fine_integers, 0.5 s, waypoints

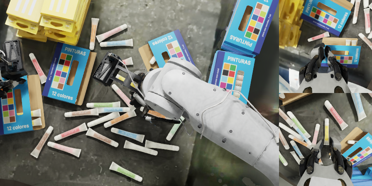R 413 35 12, 13 33 -94, 93 -38 0, 21. L 396 312 32, 20 -54 -81, -94 -34 0, 0. Camera 234 4 1051, 16 2 -99, 13 -99 0
41288,3523,1243,-24129,-16201,-4371,2058,39561,31245,3202,22086,-15553,7104,0

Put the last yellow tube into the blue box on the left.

41299,3306,1298,-24056,-16131,-4488,176,39539,31259,3200,22086,-15561,7080,0
